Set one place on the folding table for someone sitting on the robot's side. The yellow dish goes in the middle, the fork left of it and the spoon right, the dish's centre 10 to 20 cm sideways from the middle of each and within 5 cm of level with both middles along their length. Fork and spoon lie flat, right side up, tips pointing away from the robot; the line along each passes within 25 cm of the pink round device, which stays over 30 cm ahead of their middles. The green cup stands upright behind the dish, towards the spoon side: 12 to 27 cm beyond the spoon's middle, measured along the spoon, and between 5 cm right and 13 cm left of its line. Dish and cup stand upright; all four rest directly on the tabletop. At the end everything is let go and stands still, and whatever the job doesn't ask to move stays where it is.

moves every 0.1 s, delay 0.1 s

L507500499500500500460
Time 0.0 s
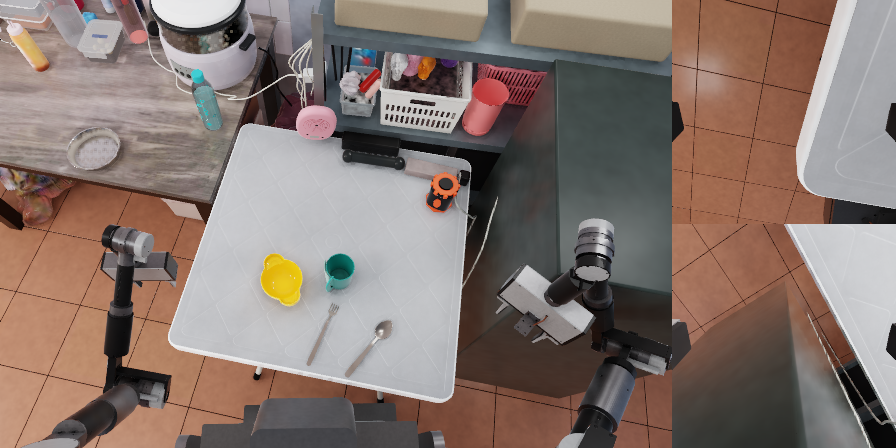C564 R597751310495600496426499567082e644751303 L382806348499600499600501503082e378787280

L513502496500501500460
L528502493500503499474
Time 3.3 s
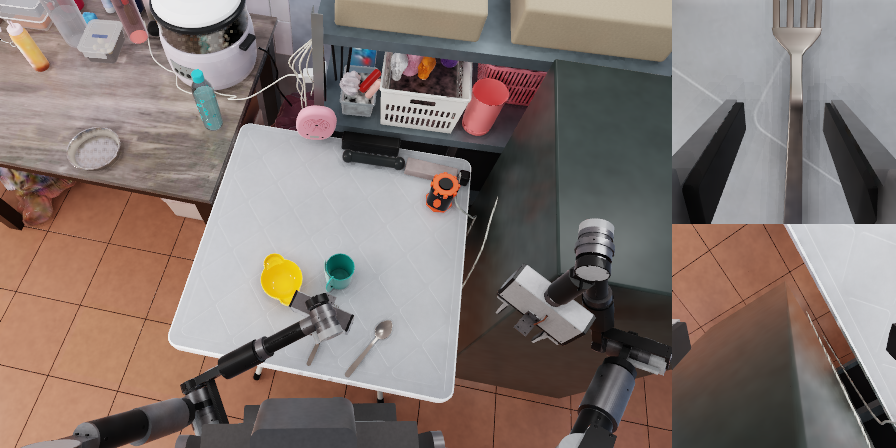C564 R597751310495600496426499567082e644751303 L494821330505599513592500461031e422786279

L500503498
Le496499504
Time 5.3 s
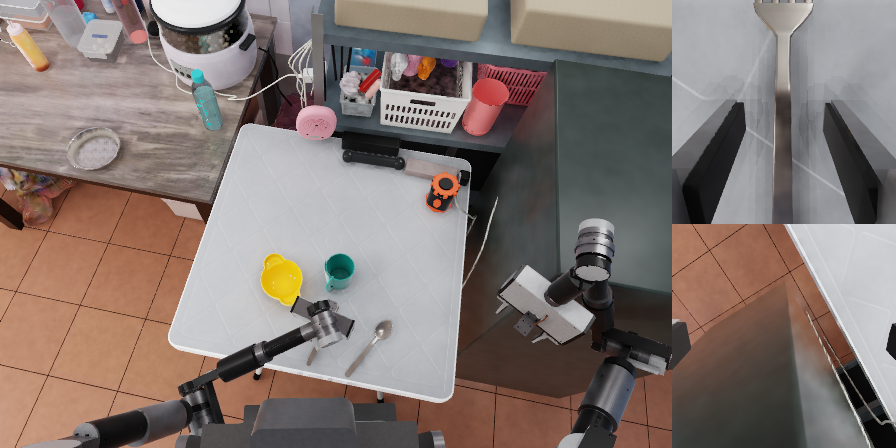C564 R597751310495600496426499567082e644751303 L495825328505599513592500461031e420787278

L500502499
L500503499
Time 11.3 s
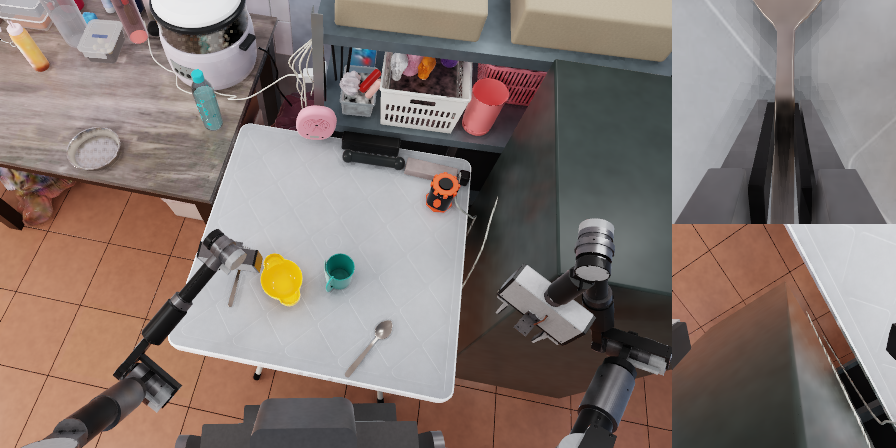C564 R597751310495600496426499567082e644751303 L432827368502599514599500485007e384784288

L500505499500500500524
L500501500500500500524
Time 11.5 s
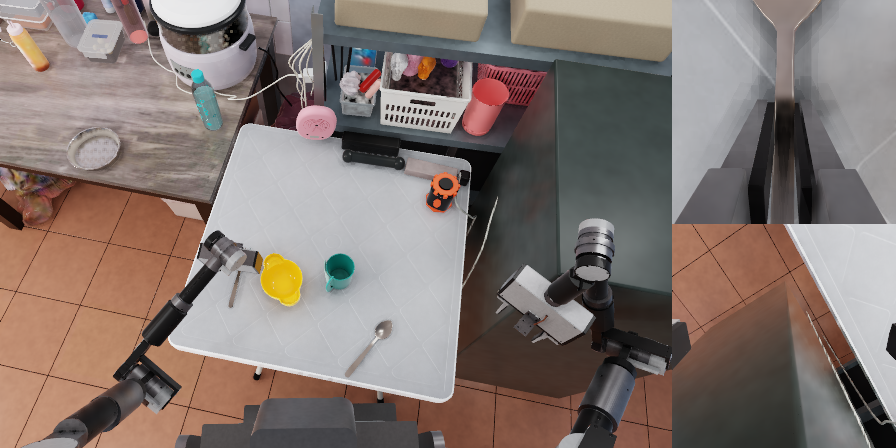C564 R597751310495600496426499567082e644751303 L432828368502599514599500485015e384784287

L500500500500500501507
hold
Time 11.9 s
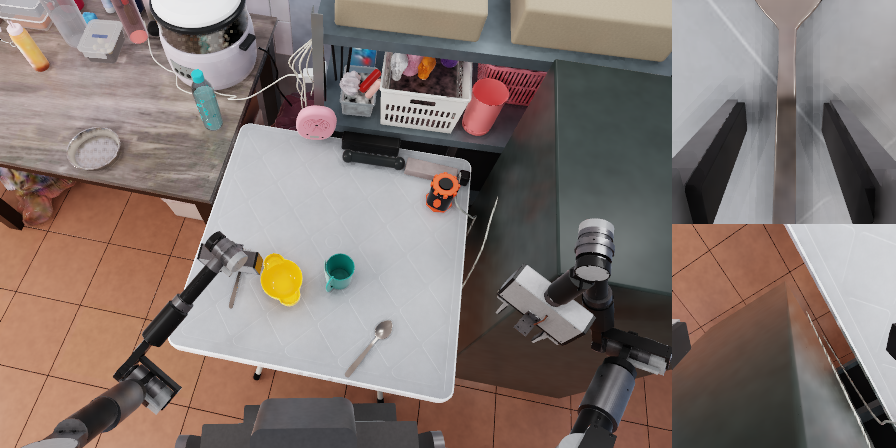C564 R597751310495600496426499567082e644751303 L431829368502599514599501485030e384785287

hold
L500493500
L500485500
L506469500501502500500
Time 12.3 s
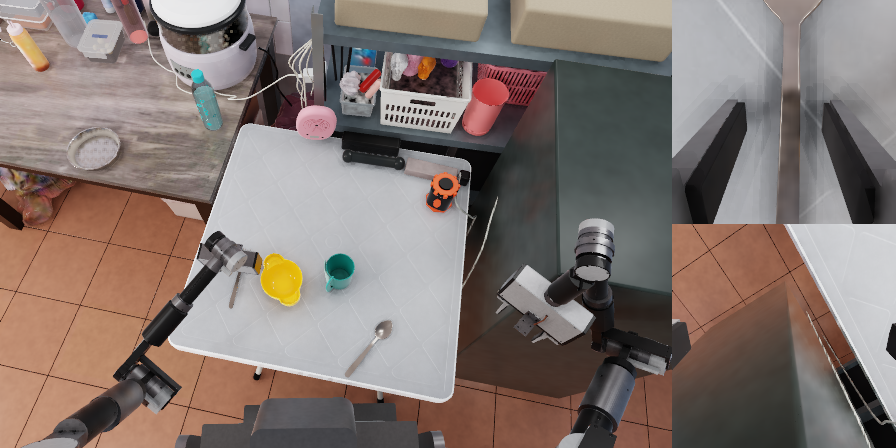C564 R597751310495600496426499567082e644751303 L431827367501599514599501485030e384784288

L512455499502504500500
L529453496505506499500
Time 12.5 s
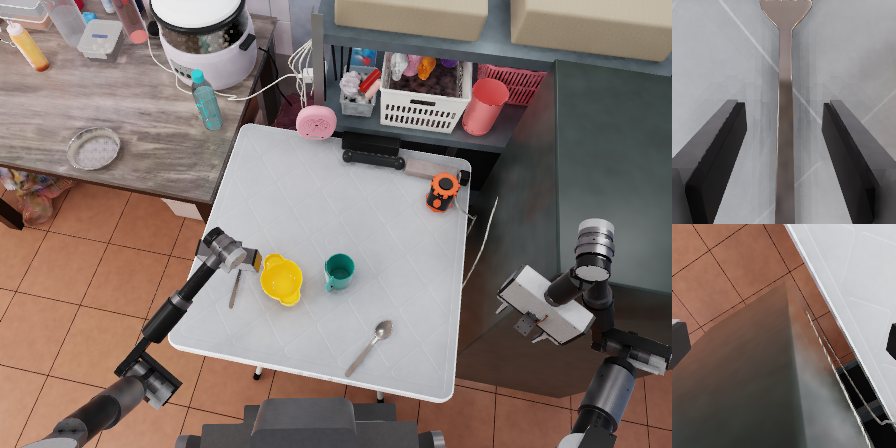C564 R597751310495600496426499567082e644751303 L432820367501599514599501483030e385783290

L544457493506509499500
L555467491506511500500
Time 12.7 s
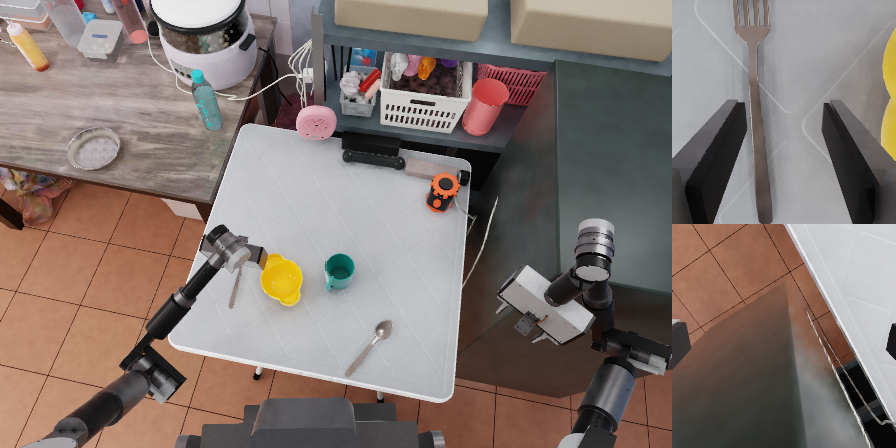C564 R597751310495600496426499567082e644751303 L440810366502598518597502478030e389781293

L559476490507511500500
L561482488507512499500
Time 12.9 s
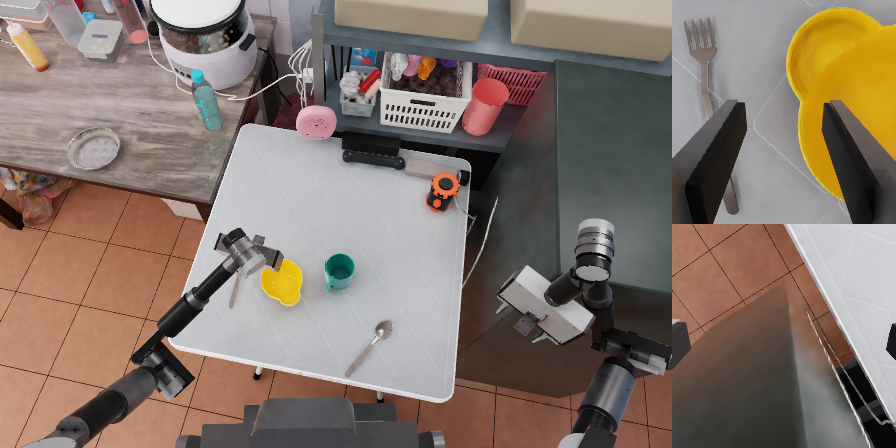C564 R597751310495600496426499567082e644751303 L452803364504597522595503470030e395779296

L562485487507513498500
L563485487506513498500
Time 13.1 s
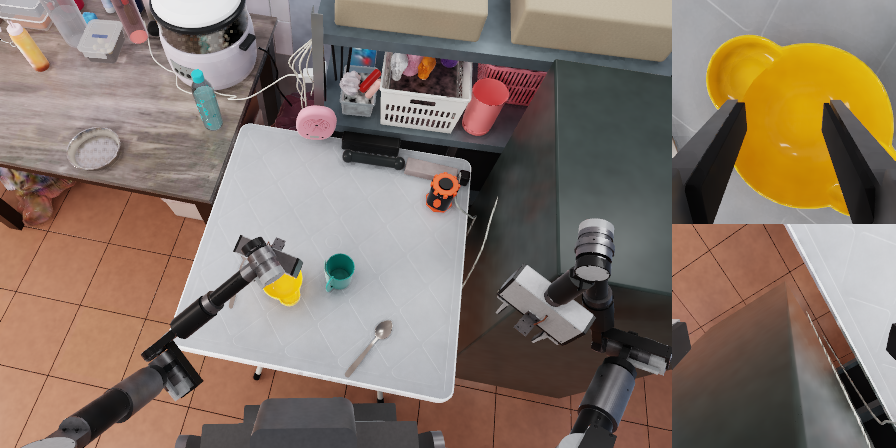C564 R597751310495600496426499567082e644751303 L465800362507596527592504461030e402777297

L562486487506512499500
L562487487506511498500
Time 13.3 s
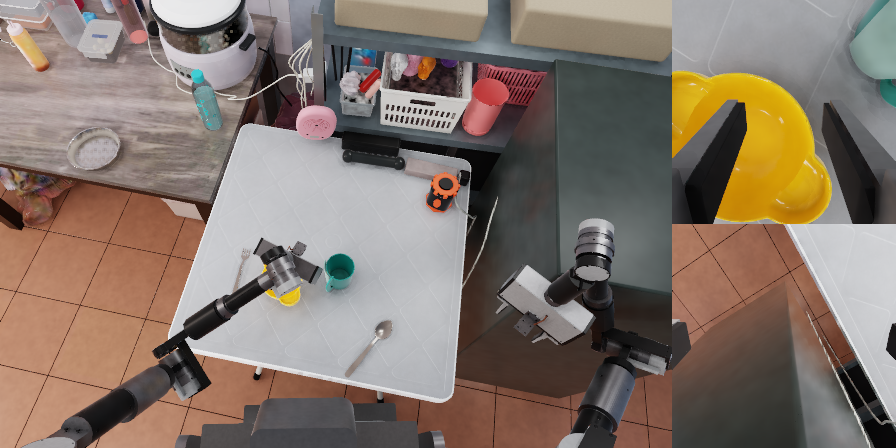C564 R597751310495600496426499567082e644751303 L479797360511595530588505453030e408776298

L563490486506511498500e529487505
L556500488504509499500e525490502
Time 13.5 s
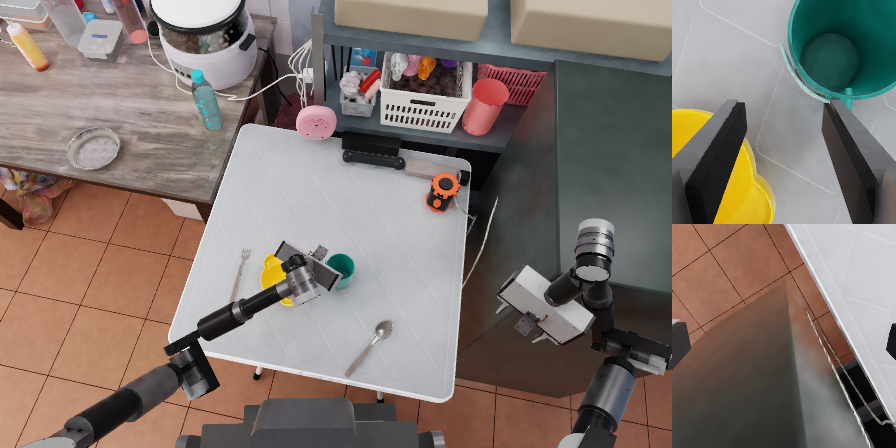C564 R597751310495600496426499567082e644751303 L493794357515593534584506446030e415774299

L547509490503506499500
L527514494502503499500
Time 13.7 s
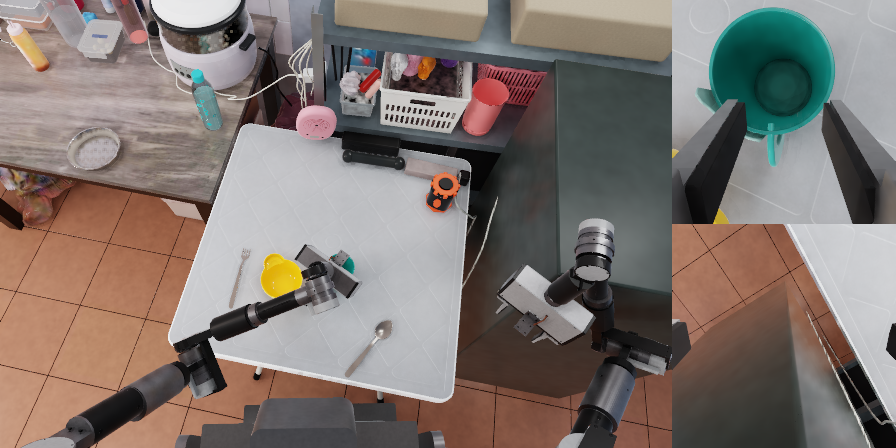C564 R597751310495600496426499567082e644751303 L504795356518592536580507441030e420772299

L508516497
L501509499
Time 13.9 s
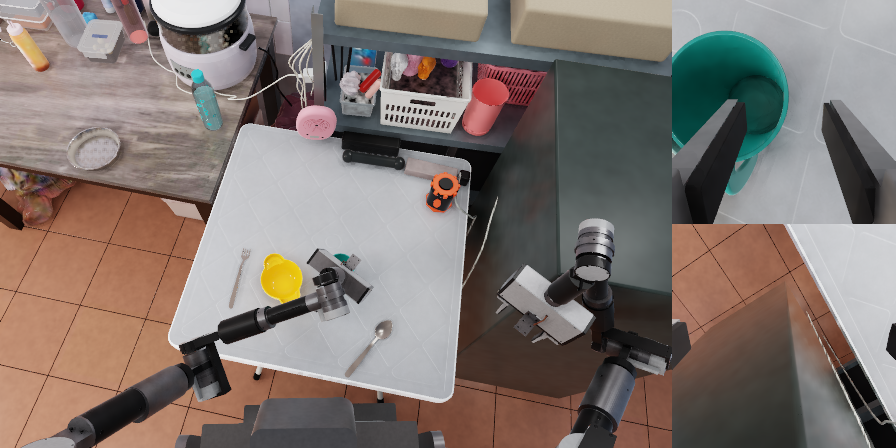C564 R597751310495600496426499567082e644751303 L510797354520591537579507439030e422772298

L499503499
hold
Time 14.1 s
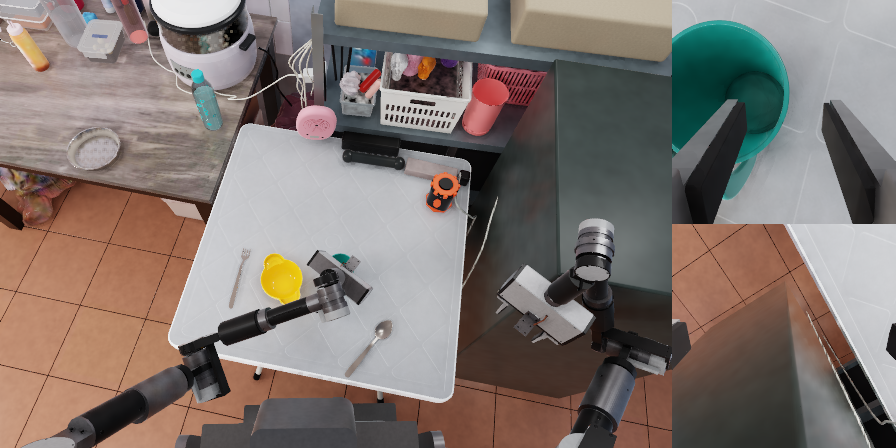C564 R597751310495600496426499567082e644751303 L509799354519591536579507440030e422772298

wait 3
L502508502
L503516503
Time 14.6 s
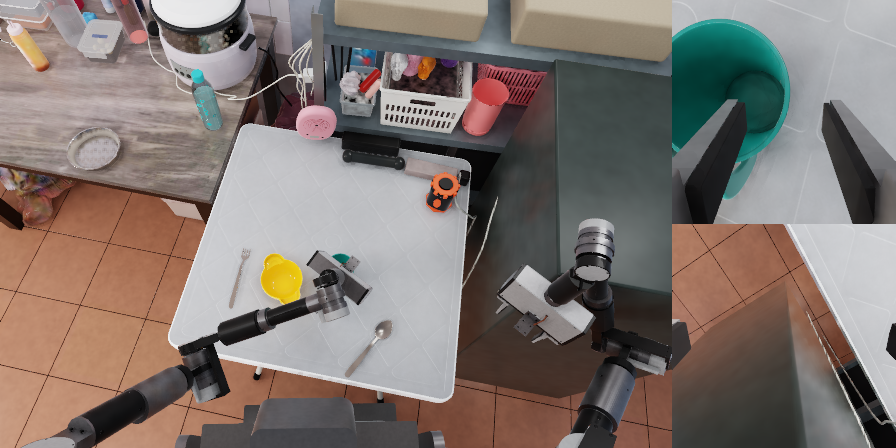C564 R597751310495600496426499567082e644751303 L510800355520591536579507440030e422772298

L504523505
L505527507
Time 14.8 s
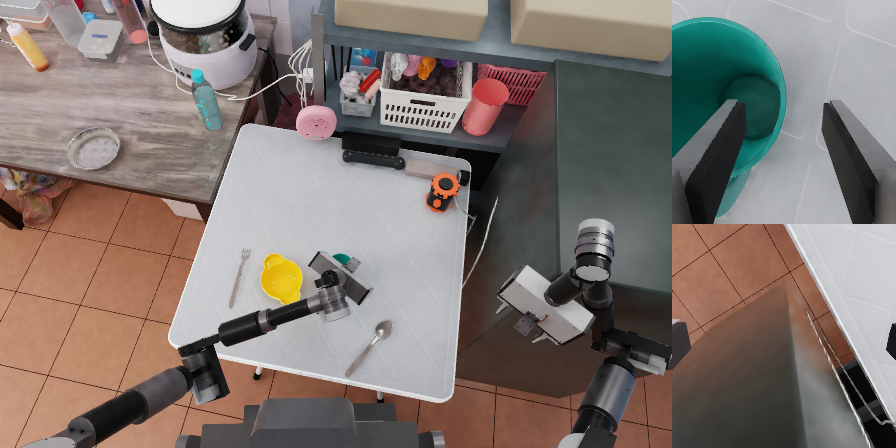C564 R597751310495600496426499567082e644751303 L511804355520591537579507440030e421773297

L503519506e504506491
L501511503e506506491
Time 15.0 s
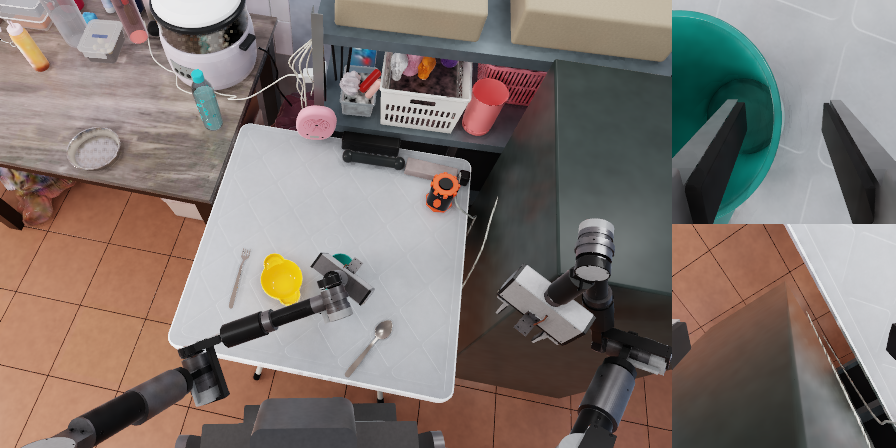C564 R597751310495600496426499567082e644751303 L511809357519591537580507440030e421774296

L501505500500500500470
L500501500500501500470
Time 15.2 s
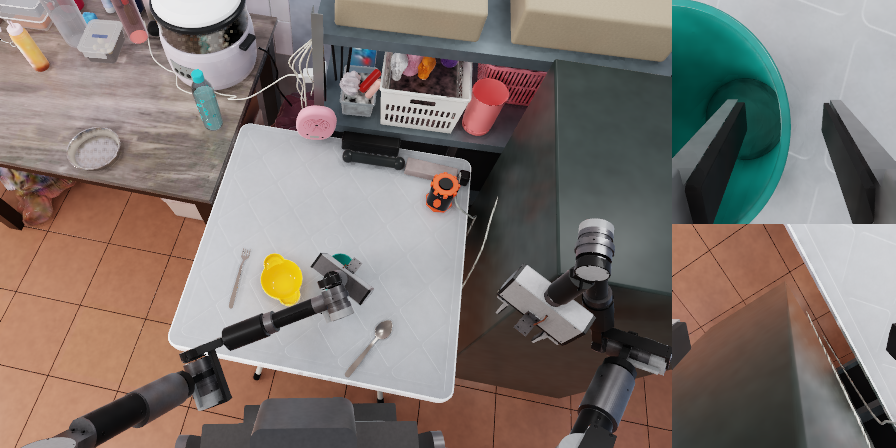C564 R597751310495600496426499567082e644751303 L511811358519591537580507440018e422775294

hold
hold
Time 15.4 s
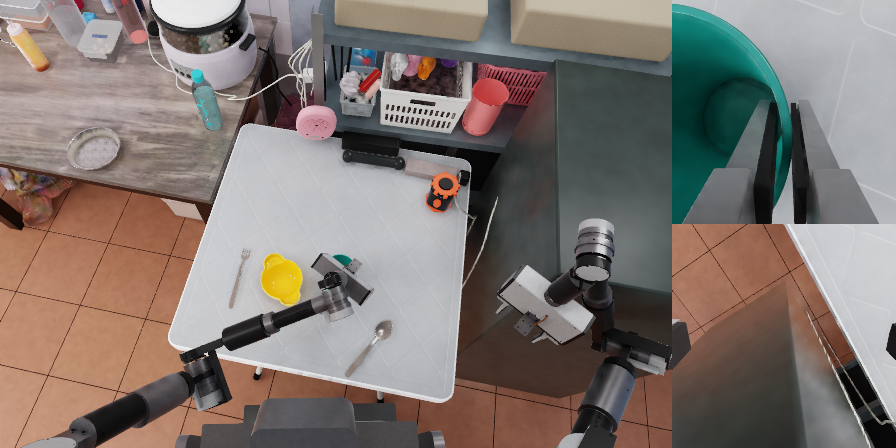C564 R597751310495600496426499567082e644751303 L511811358519591537579507440005e422775294

hold
L500490500
L500481500
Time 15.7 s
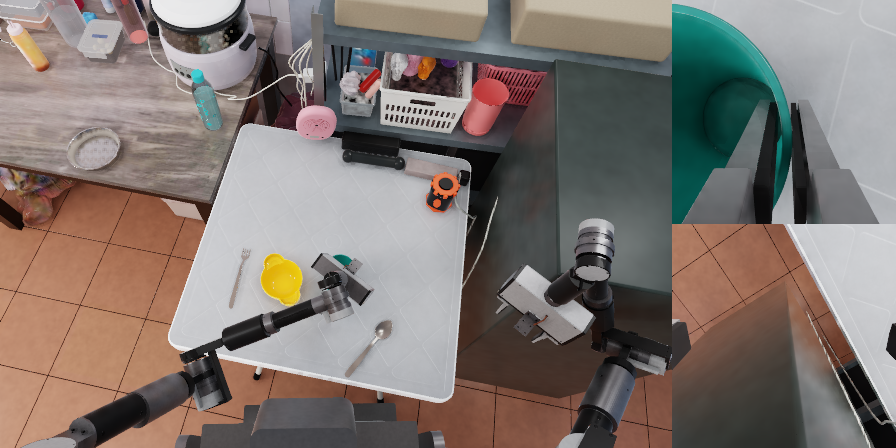C564 R597751310495600496426499567082e644751303 L511811357519591536579507439005e422775294

L501478501
L501478501
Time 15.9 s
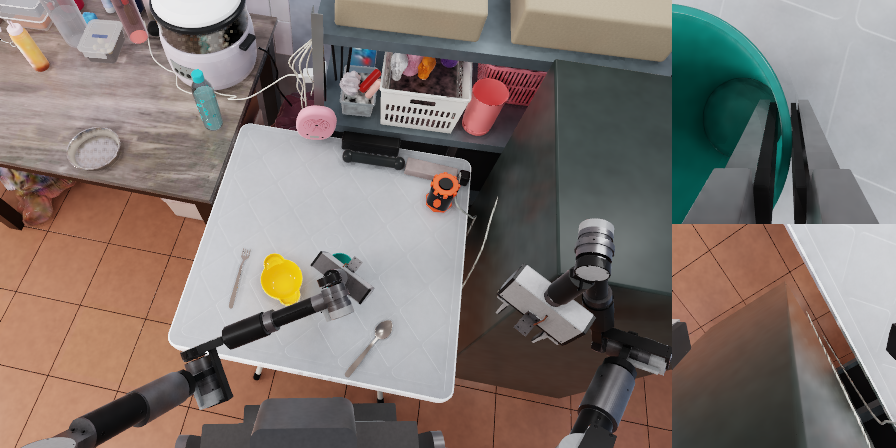C564 R597751310495600496426499567082e644751303 L511807357519591536579507440005e423774295

L501487500
L501496500
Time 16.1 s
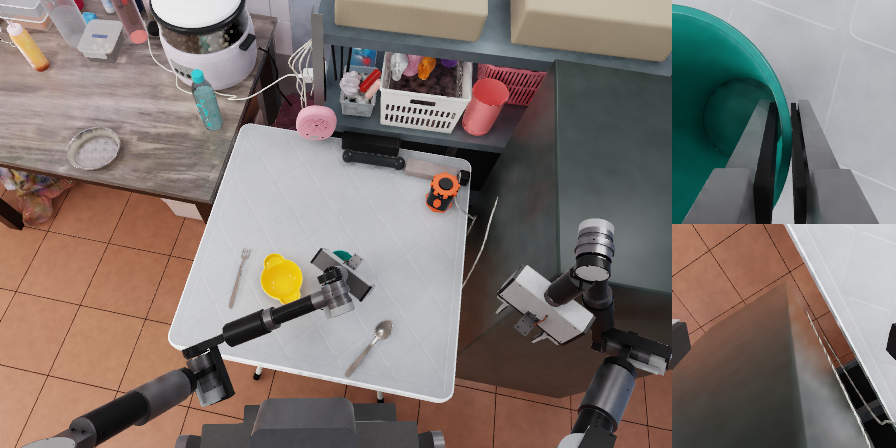C564 R597751310495600496426499567082e644751303 L511803357519591536579507439005e424773296

hold
hold
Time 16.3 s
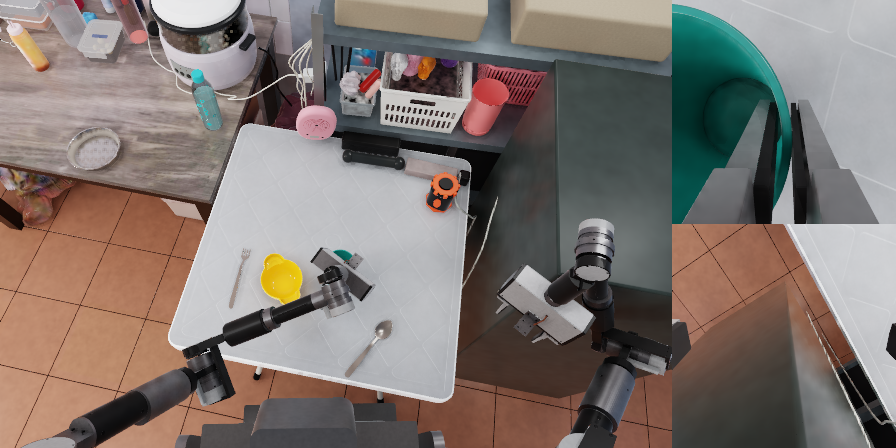C564 R597751310495600496426499567082e644751303 L512802357520591536579507439005e424773296

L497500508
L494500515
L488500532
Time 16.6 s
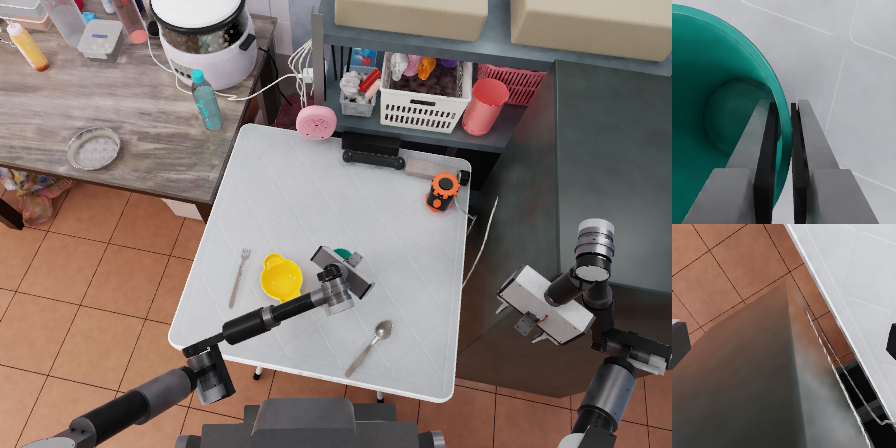C564 R597751310495600496426499567082e644751303 L511802359520591536579507439002e424772297

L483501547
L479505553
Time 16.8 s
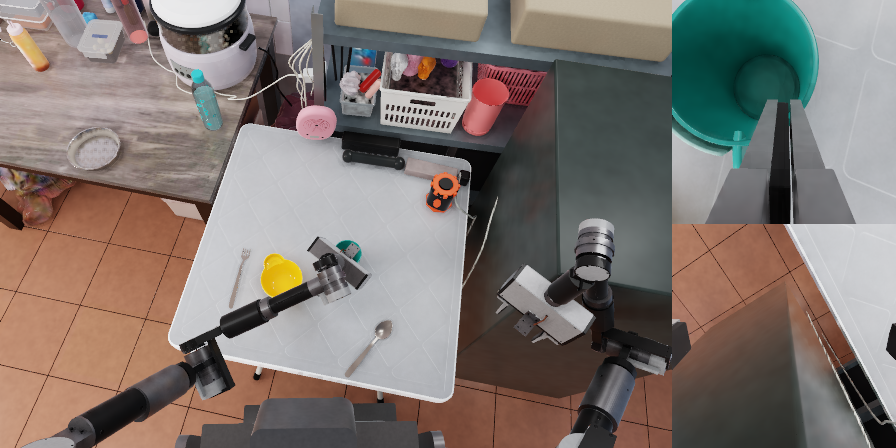C564 R597751310495600496426499567082e644751303 L508802367520591536579507439000e422770300

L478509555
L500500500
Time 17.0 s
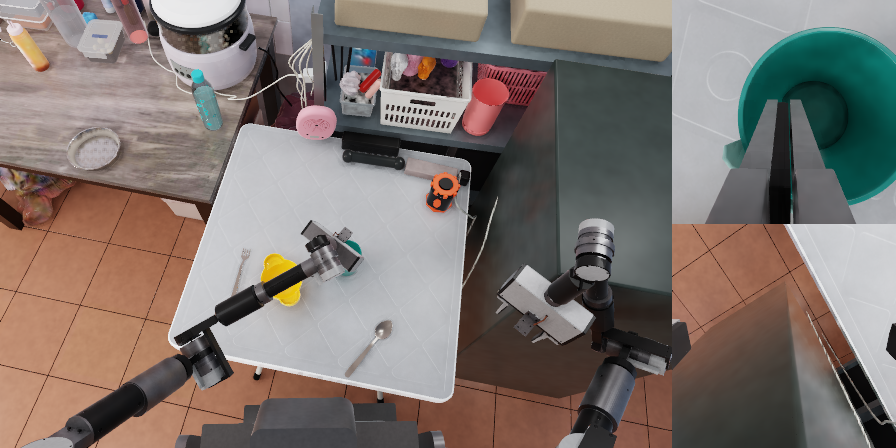C564 R597751310495600496426499567082e644751303 L504804379520591536579507439000e420767303

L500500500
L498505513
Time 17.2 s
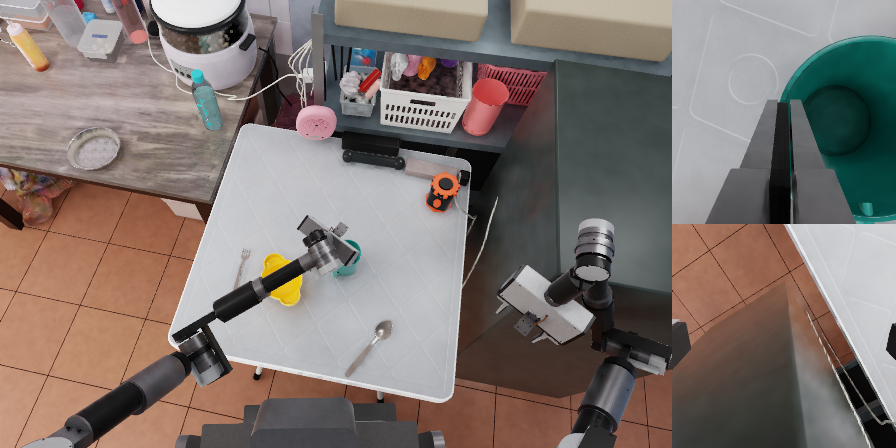C564 R597751310495600496426499567082e644751303 L503804380520591537579507439000e419766305

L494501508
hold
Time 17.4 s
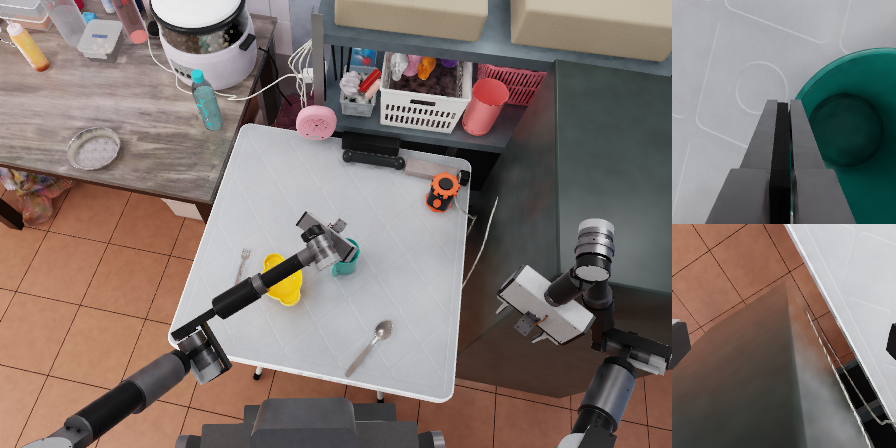C564 R597751310495600496426499567082e644751303 L501805383519591537579508440000e419765305

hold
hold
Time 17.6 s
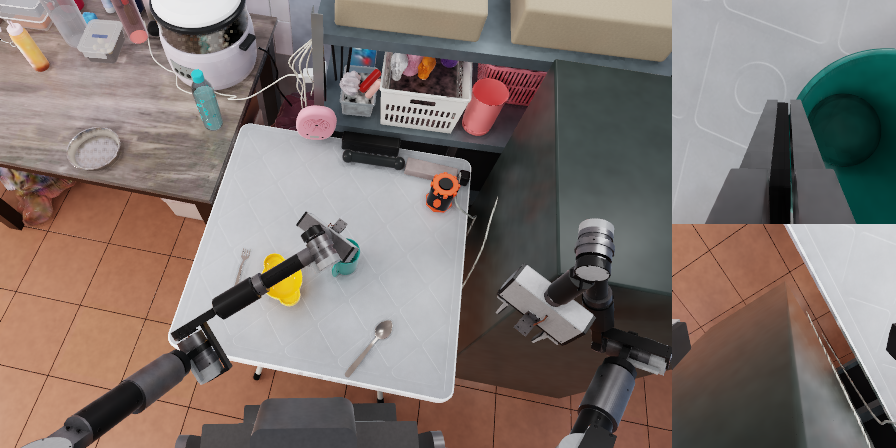C564 R597751310495600496426499567082e644751303 L501805383519591537579508440000e419765305

L499492497
L497484493
L502474480500505499530
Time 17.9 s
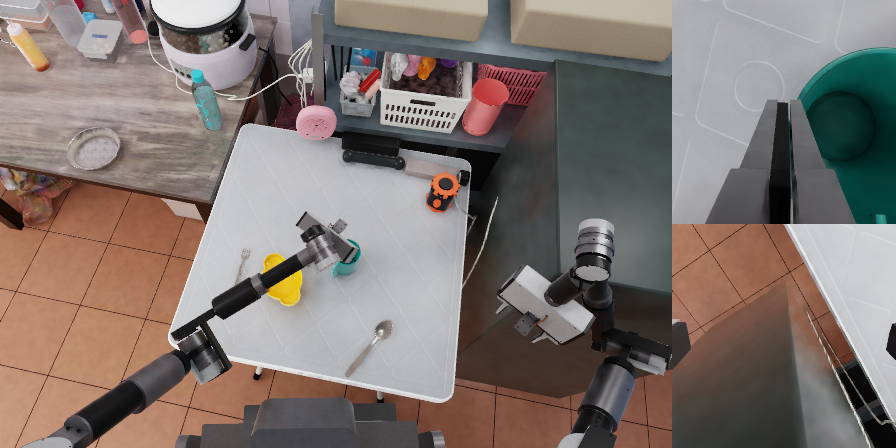C564 R597751310495600496426499567082e644751303 L501802381519591536579507439000e419765305

L508467468500510499530e492495507
L517485464500515500510e493498504
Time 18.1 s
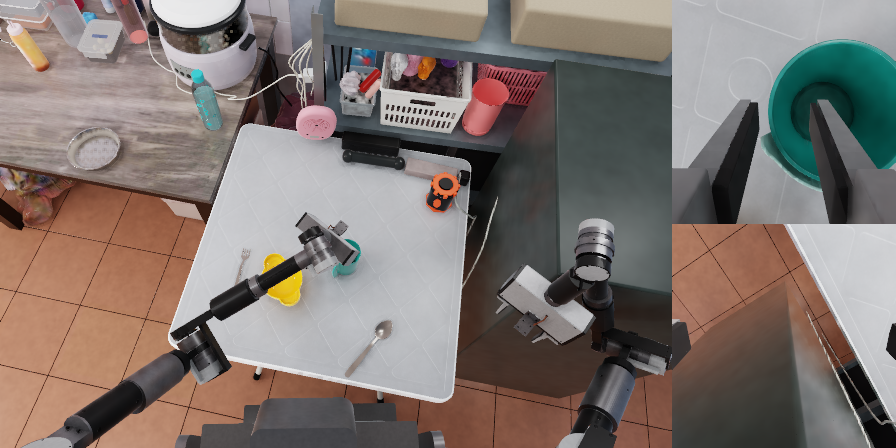C564 R597751310495600496426499567082e644751303 L503796375522591535576506435025e418765306

L523504464501518501500
L515514477500511500500
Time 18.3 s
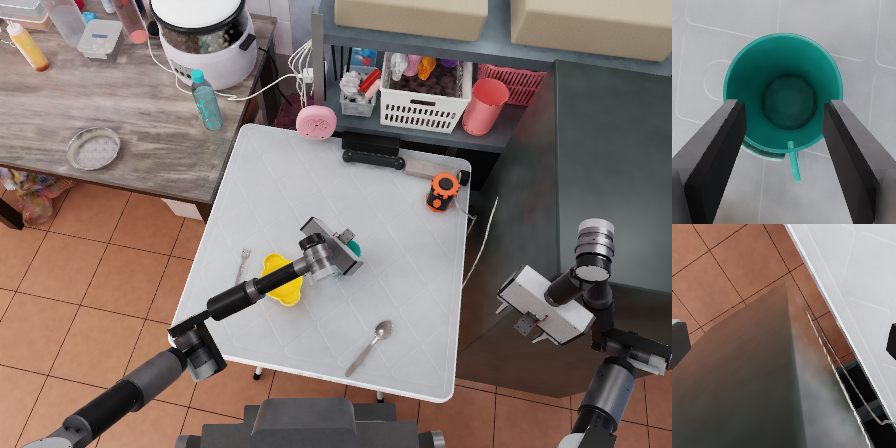C564 R597751310495600496426499567082e644751303 L507793368526591533567507426030e417765306

L505518493500503500500
L501511498
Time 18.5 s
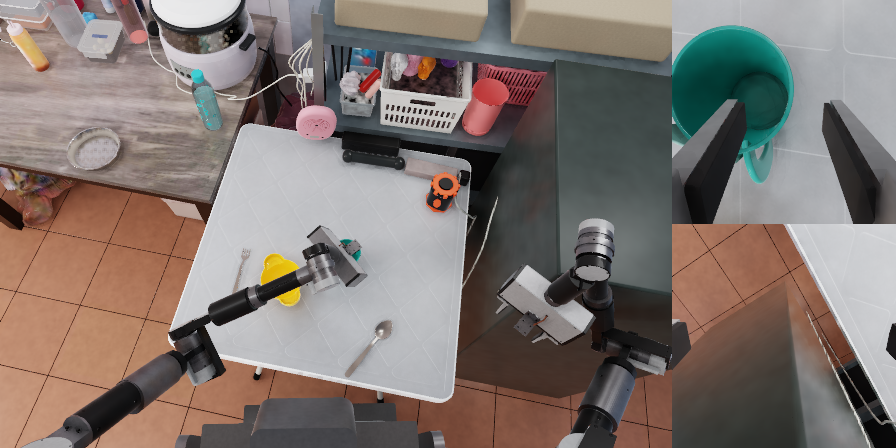C564 R597751310495600496426499567082e644751303 L510797364528591531562507422030e417766305

L500503499
hold
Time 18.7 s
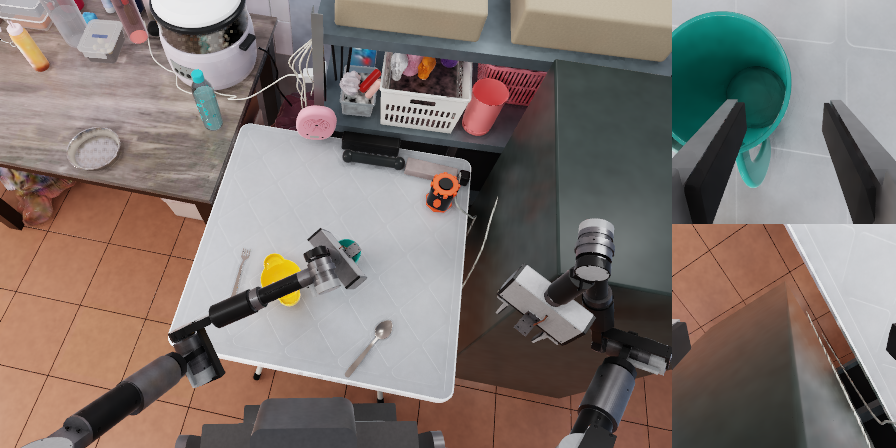C564 R597751310495600496426499567082e644751303 L510799364528591531562507422030e417767304

hold
L503508502
L507515503
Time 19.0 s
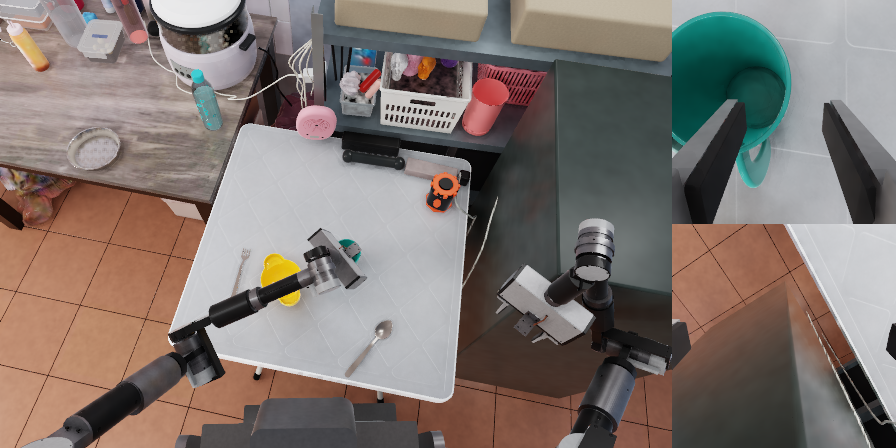C564 R597751310495600496426499567082e644751303 L511799364528591531562507422030e417767304

L508522505
L509527507
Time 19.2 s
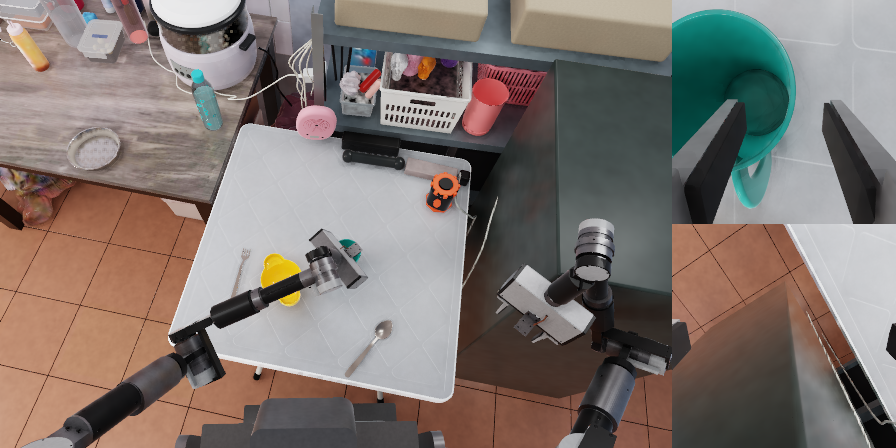C564 R597751310495600496426499567082e644751303 L512803365528591531562507422030e417768304

L506520505
L503512503
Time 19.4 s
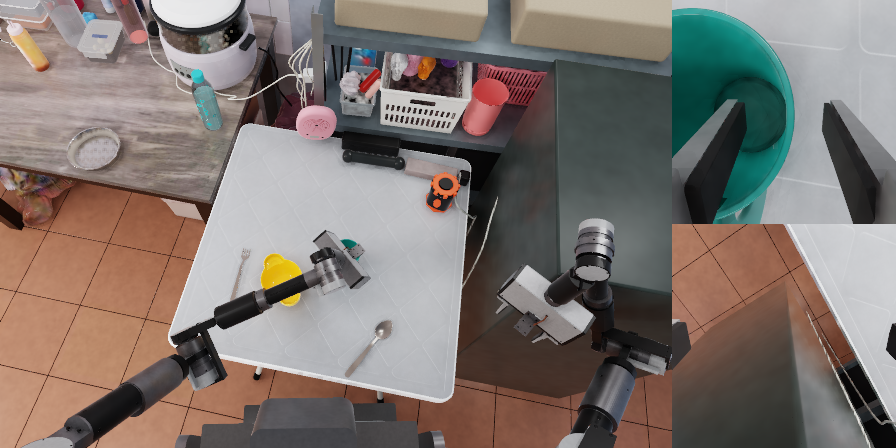C564 R597751310495600496426499567082e644751303 L513809367528591531562507422030e418768303

L501505501500501500470
L500501500500500500470e503503496
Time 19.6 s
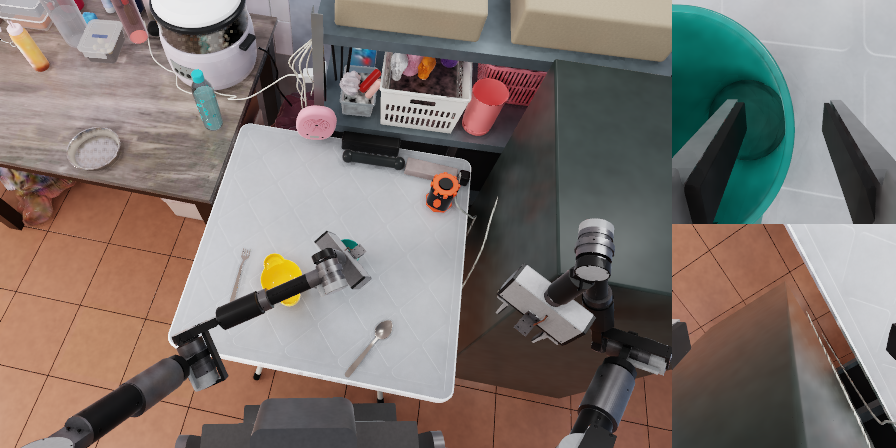C564 R597751310495600496426499567082e644751303 L514811367528591531562507422017e419768303

Le503503496
hold
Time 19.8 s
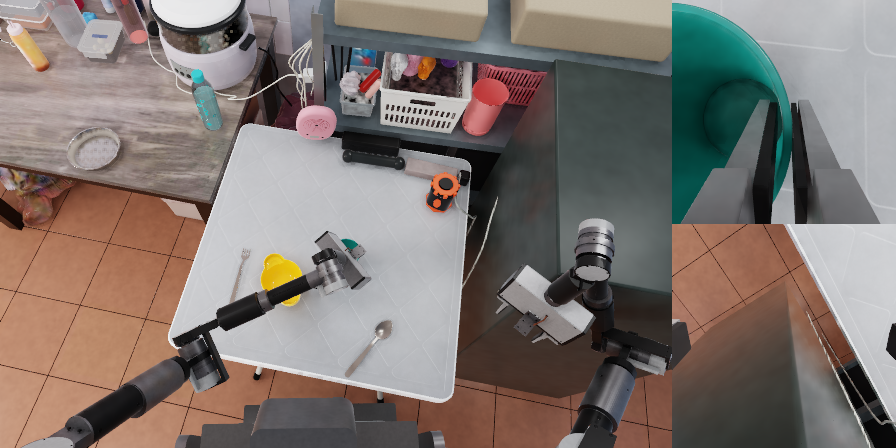C564 R597751310495600496426499567082e644751303 L514811367528591531562508422005e419769302

hold
L500491500
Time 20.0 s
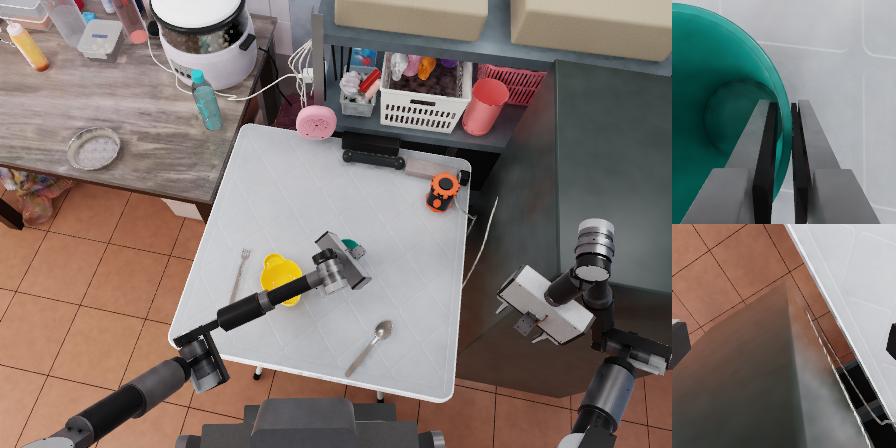C564 R597751310495600496426499567082e644751303 L514811367528591531562507422005e420769302

L500481500
L500478500
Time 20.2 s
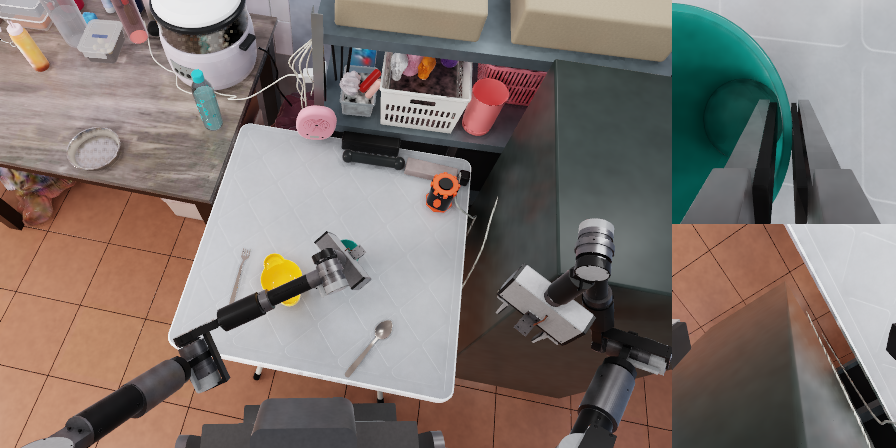C564 R597751310495600496426499567082e644751303 L514809367527591530562507422005e420768302

L500478501
L501487501
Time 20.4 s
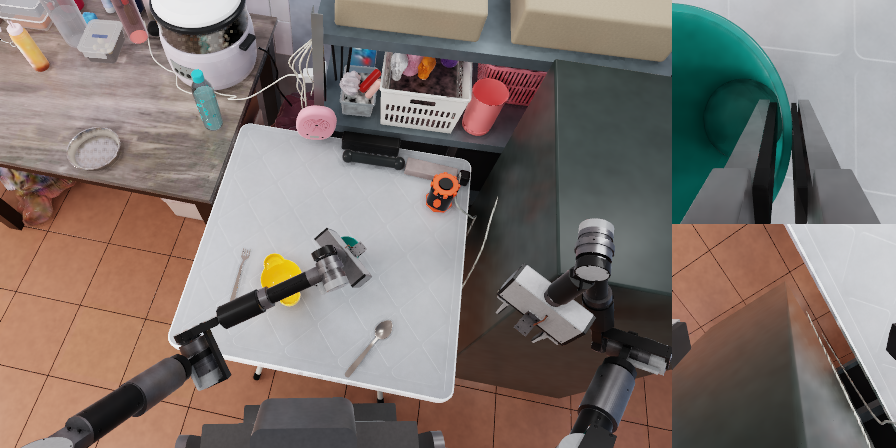C564 R597751310495600496426499567082e644751303 L514804367527591531562508422005e420767303

L501496501
hold
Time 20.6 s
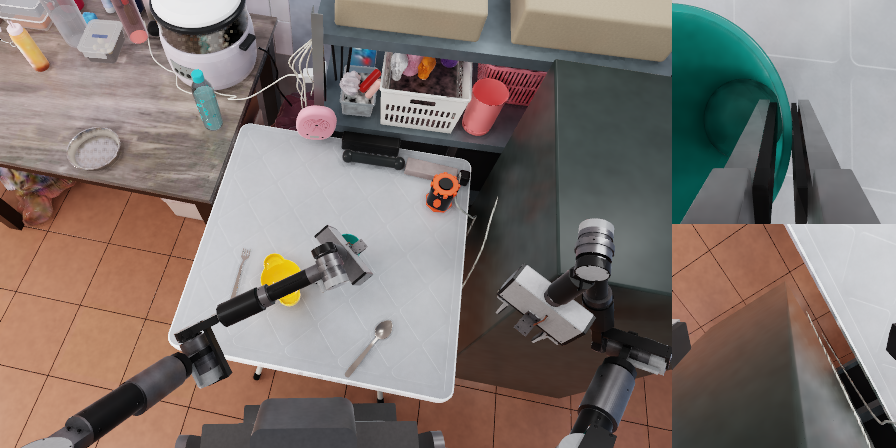C564 R597751310495600496426499567082e644751303 L514802367528591531562508422005e421766304

hold
L496500505
L492500509
